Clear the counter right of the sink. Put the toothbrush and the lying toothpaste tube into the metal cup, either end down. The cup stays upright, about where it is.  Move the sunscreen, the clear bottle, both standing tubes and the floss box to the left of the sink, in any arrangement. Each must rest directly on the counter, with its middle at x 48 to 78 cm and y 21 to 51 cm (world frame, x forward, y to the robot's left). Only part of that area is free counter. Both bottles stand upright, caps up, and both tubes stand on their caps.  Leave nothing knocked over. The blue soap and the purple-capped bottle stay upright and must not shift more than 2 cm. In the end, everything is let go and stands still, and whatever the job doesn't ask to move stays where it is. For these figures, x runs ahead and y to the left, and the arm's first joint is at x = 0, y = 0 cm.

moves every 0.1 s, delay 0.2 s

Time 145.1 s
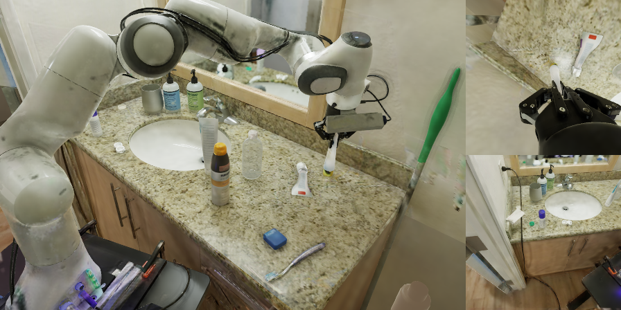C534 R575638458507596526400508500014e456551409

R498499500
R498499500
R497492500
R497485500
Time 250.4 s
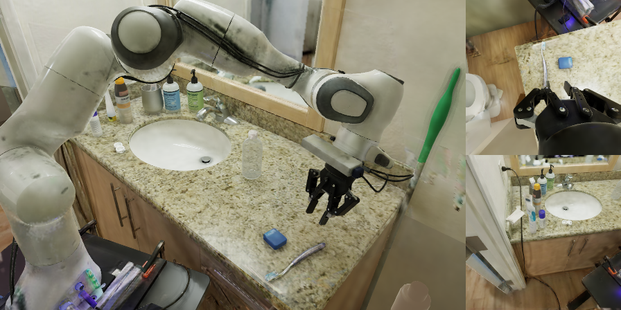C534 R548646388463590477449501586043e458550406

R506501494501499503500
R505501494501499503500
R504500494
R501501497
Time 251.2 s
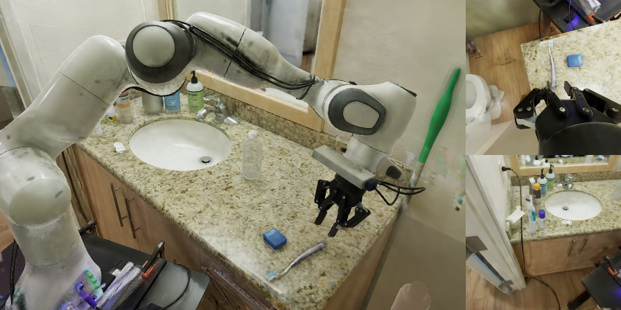C534 R552650384462589475449502586043e463556404

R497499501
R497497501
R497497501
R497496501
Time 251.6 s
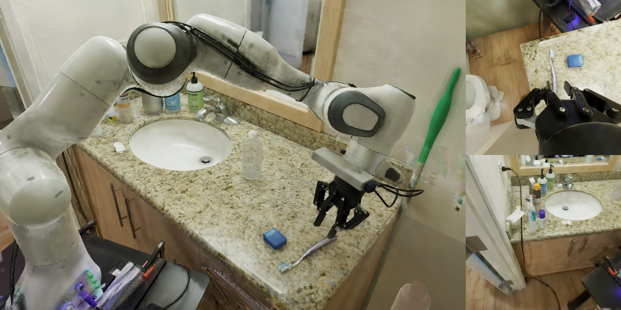C534 R551651384461589475448502586043e463556405

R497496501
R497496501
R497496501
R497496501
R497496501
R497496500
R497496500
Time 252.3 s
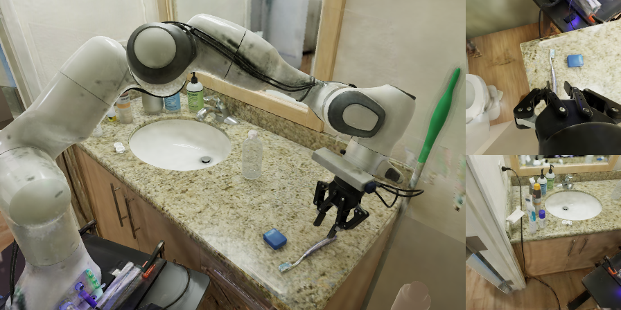C534 R551651384461589476448500585043e463556405

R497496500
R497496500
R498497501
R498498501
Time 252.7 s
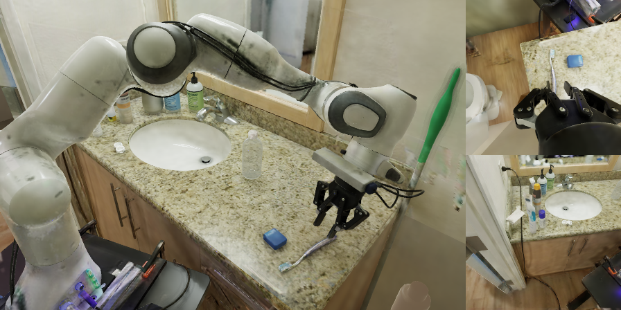C534 R551650384461589476448500585043e463556404

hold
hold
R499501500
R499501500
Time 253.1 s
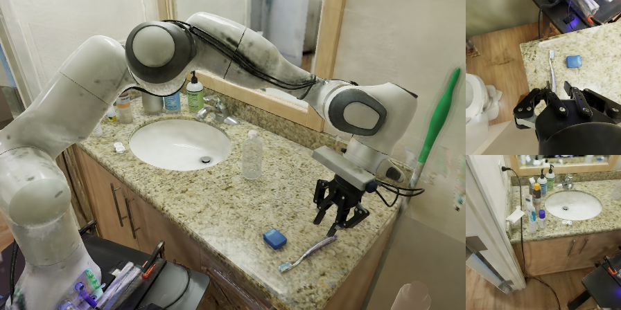C534 R551650384461589477448499585043e463556404

R499501500
R499501500
R499501500
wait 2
R508501506
R517501512500501500500
R523510515500502500500
R528519515
R524521509498503500500
R515527503497502500500
R508527499497502500500
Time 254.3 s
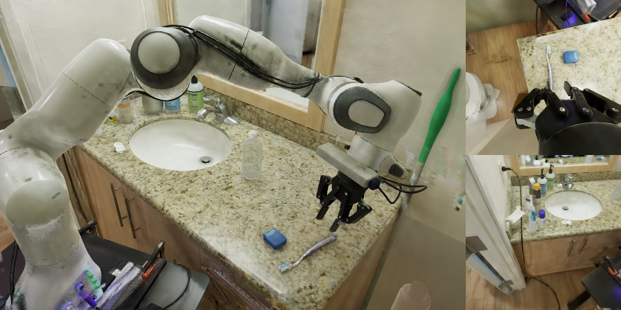C534 R555651388460590480449497586043e466559403

R504525498497501499500
R505519499498501498500
R505517499498501498500
R504516498498501498500
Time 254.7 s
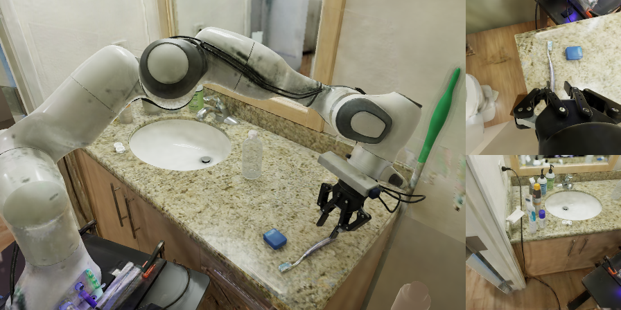C534 R554656388459589479449497586043e468563403

R503517498498501498500
R503518498498501498500
R503516499498501498500
R503516499498501497500
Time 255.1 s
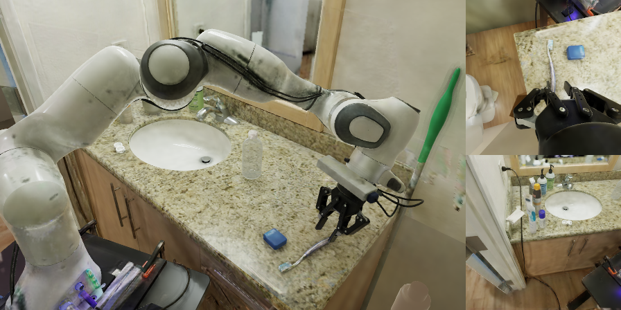C534 R554658387458588479449497586043e468563403

R503516499498501497500
R503515499498501497500
R503512500
R504510501
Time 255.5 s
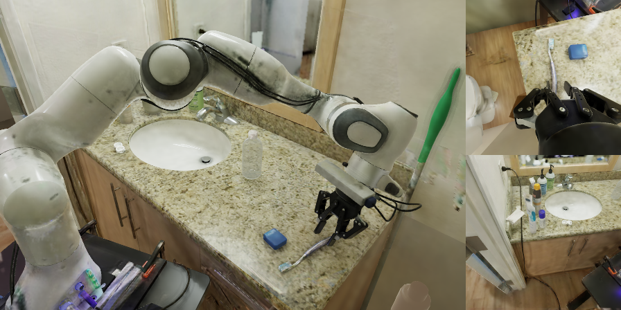C534 R553661386459589479450497586043e468563403

R504508501
R505507501
R505507501
R505507501
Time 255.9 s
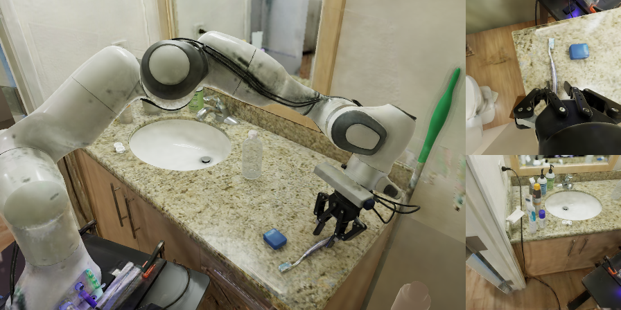C534 R553662386459589479450497586043e468563404

R505507501
R505507501
R504506501
R502505501
R502503500
R501502500
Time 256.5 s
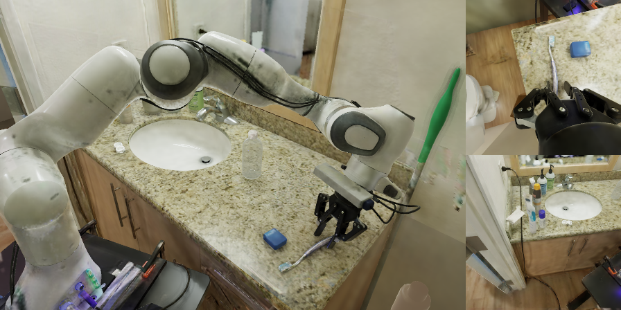C534 R554663386460589478450499587043e468564404

hold
hold
hold
R501500499500500500460
R501500499500500500460
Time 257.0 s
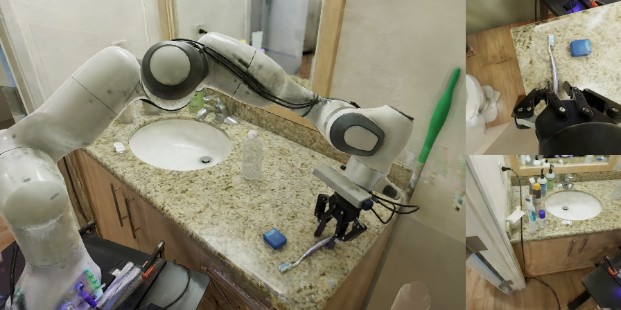C534 R554663387460589478450499587043e468564404

R501500499500500500461
R501500499500500500471
R501500499500500500481
R501500499500500500488
